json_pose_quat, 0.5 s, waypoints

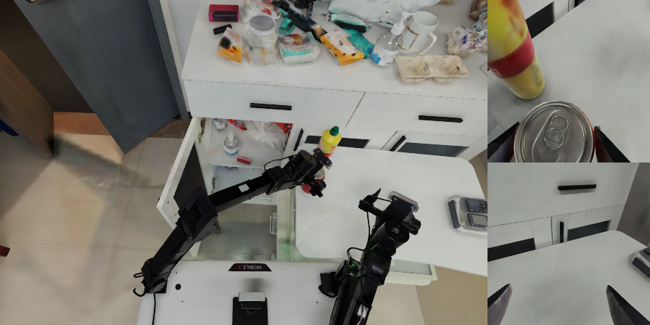R 215 -432 181, 83 -53 -17, -53 -85 0, 87. L 333 -227 111, 39 -67 -63, -86 -51 0, 66. Camera -107 41 949, 50 -2 -87, 0 -100 2
{"right": {"position": [0.215, -0.432, 0.181], "rotation": [0.180, 0.734, -0.211, 0.620], "gripper": 0.087}, "left": {"position": [0.333, -0.227, 0.111], "rotation": [0.212, 0.784, -0.449, 0.372], "gripper": 0.066}}

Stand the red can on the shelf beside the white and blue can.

{"right": {"position": [0.216, -0.432, 0.191], "rotation": [0.182, 0.723, -0.210, 0.633], "gripper": 0.088}, "left": {"position": [0.377, -0.104, 0.132], "rotation": [0.163, 0.823, -0.285, 0.462], "gripper": 0.053}}
